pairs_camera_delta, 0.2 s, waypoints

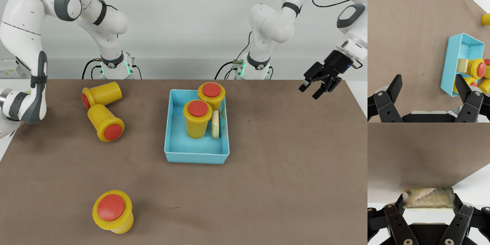R -704 -79 1105, -17 -31 94, -98 16 -13, 72. L 441 -99 852, -51 73 46, -82 -23 -53, 88. Camera 868, 1 -59 -81

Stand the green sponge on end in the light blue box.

R: position x=+1 y=-9 z=-12 rotation rx=-0.1 ry=+0.2 rz=+0.0 grip=-40 | L: position x=+0 y=+0 z=+0 rotation rx=-0.1 ry=-0.2 rz=+0.6
